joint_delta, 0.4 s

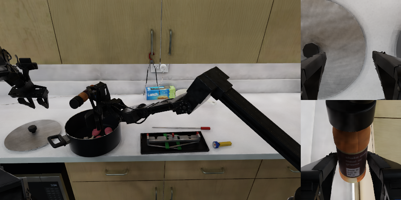R joints 50 62 -32 -3 -35 -93, 515 272 254, 66 75 9, -12 -1 99, 37. L joints 28 40 -18 -24 46 47, 554 512 171, 46 -8 -88, -12 -99 2, 60. Camera -189 44 591, 88 -3 -47, -3 -100 0

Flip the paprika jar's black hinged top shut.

R504486510504502766463 L461452533477511493501
